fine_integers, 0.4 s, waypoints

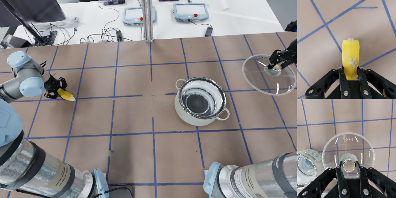R 545 -577 245, 0 0 -100, -6 -100 0, 46. L 560 536 53, -1 0 -100, 87 -49 -1, 40. Camera 160 -6 785, 42 3 -91, -3 -100 -5
54502,-57718,24524,-31379,915,-57,4573,56016,53570,5319,-27051,-15897,181,3985

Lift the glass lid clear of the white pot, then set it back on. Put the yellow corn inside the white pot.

54514,-57745,24534,-31388,913,-77,600,54225,39482,16050,-27040,-15919,179,45
